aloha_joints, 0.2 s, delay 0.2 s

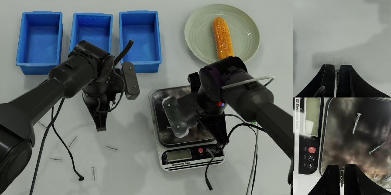R joints 21 101 -68 1 61 -83, 297 -161 78, 0 0 -100, 95 31 0, 3. L joints -34 125 -93 0 62 50, 359 63 13, 0 1 -100, -99 -14 0, 3. Camera -1 -2 856, 42 -5 -91, -3 -100 4
[-0.600, 2.187, -1.616, -0.005, 1.086, 0.865, 0.03, 0.367, 1.756, -1.181, 0.013, 1.059, -1.455, 0.03]

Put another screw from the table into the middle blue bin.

[-0.595, 2.166, -1.662, -0.013, 1.150, 0.855, 0.00, 0.370, 1.729, -1.192, 0.010, 1.129, -1.459, 0.00]
